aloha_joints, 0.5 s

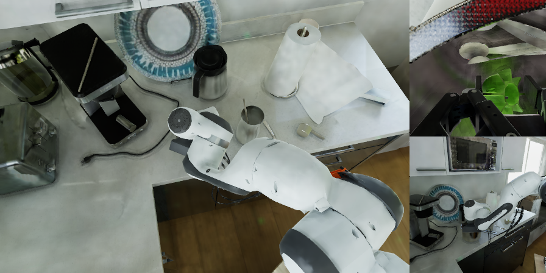R joints 2 23 -5 -107 -33 139 85, 679 -104 31, 19 -39 -90, 90 44 0, 54. Camera 305 210 930, 35 -29 -89, -65 -76 -1
[0.033, 0.409, -0.096, -1.868, -0.580, 2.418, 1.489, 0.59]

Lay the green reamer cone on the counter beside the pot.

[0.086, 0.219, -0.056, -1.819, -0.500, 2.166, 1.419, 0.15]
